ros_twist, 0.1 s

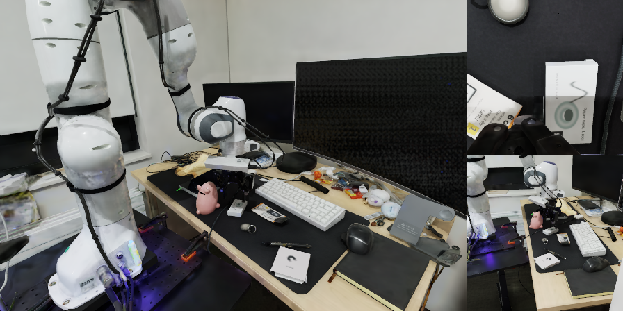R 363 -119 61, -2 1 -100, -31 95 2, 64. Camera -214 -557 488, 75 56 -35, 59 -81 -4

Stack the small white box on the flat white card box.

twist: {linear: {x: 0.000, y: 0.000, z: 0.000}, angular: {x: -0.01, y: -0.03, z: 0.02}}
gripper: {position: 0.064}
